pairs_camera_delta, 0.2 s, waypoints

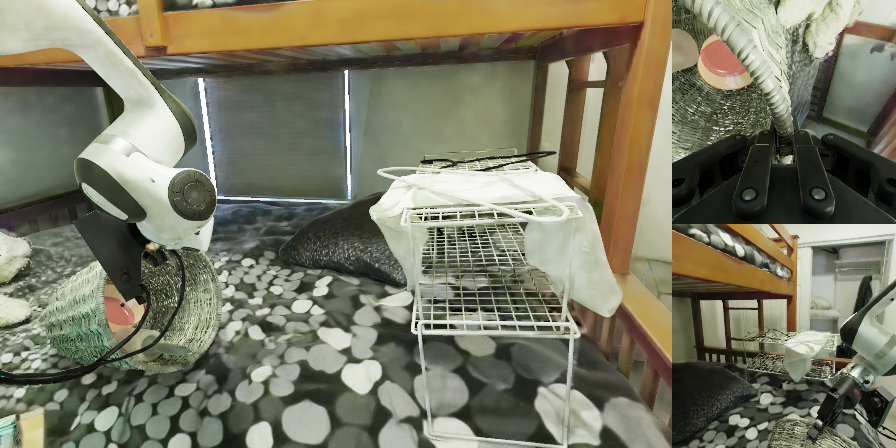R -394 34 809, -61 22 76, -48 -86 -14, 13. Camera 551, -5 -95 -30

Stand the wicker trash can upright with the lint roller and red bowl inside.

position x=-6 y=-68 z=-21 rotation rx=-3.6 ry=+2.1 rz=-10.8 grip=-12
